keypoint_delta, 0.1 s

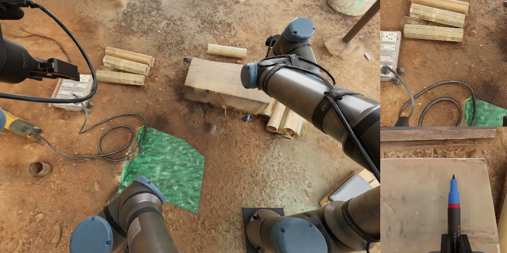R 333 631 537, 6 96 27, 97 0 -22, 12. L -320 336 286, -1 88 48, 100 1 0, 87. Camera 818, 0 91 41, 100 0 0

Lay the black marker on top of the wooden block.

R500521499512500497489500502 L500500500
